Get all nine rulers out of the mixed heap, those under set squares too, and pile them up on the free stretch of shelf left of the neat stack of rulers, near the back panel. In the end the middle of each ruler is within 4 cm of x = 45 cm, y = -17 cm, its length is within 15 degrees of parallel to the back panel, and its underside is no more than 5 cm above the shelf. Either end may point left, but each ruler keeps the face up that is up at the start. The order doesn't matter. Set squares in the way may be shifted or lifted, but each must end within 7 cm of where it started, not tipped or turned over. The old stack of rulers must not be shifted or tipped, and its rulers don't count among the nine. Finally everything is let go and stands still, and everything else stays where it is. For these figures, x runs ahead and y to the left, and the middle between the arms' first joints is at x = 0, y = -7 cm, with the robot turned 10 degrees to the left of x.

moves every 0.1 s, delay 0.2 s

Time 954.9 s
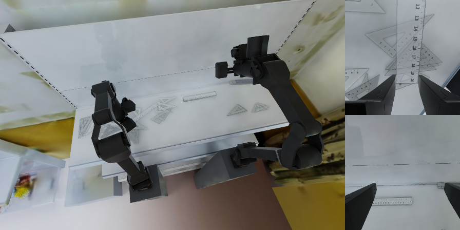C561 R561616379486561578598500518086 L441667328508599488566486426025

L560500539509511506500
L560500540509511506500
L560500540509511505500
L561500540509512505500
L561500540510511504500
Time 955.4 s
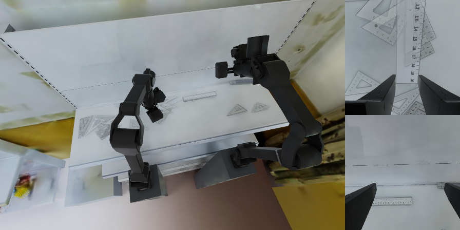C561 R561616379486561578598500518086 L473668349496600504549506413025

L560499540510511504500
L560501540510511503500
L561503540510512503500
L552511534509510503500
L544518529508508502500
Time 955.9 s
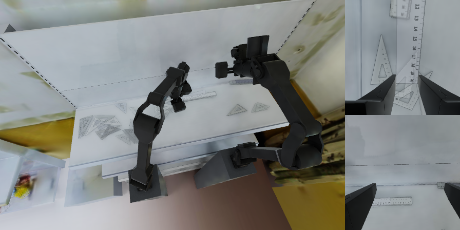C561 R561616379486561578598500518086 L503669369491597522530523407025

L524520517504504501500
L510517508
L502508502501501500514
L501504500501501500514
L500501500500500500509
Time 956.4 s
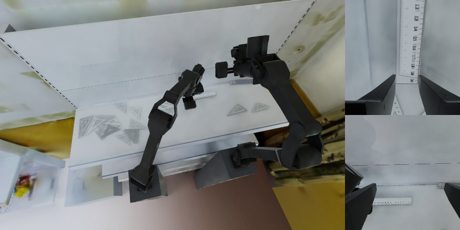C561 R561616379486561578598500518086 L517678379491595530521532407027

hold
hold
hold
hold
hold
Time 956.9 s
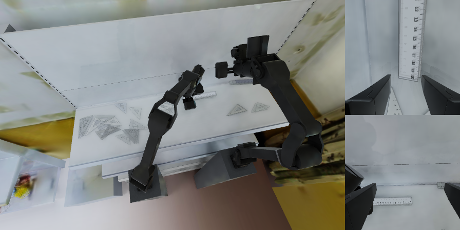C561 R561616379486561578598500518086 L517678379491595531520532407037

L500494500500500500540
L500488499500500500540
L497473493499498498535
L493461488498495497513
L486454473497489493500
L480455460495485490500
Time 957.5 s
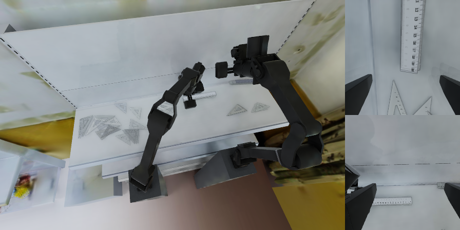C561 R561616379486561578598500518086 L517671377491595530522531407084

L475466449494481487500
L472476444494479485500
L474488449495480485500
L478495456497481487500
L486499470499487491500
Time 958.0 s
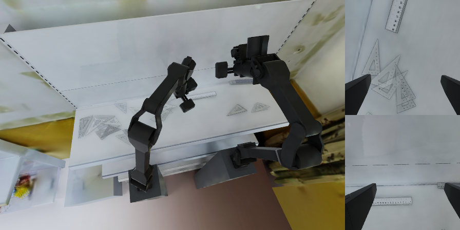C561 R561616379486561578598500518086 L506653356503598521553517417085

L491500481499493495500
L496499493500497498500
L499499498
hold
hold
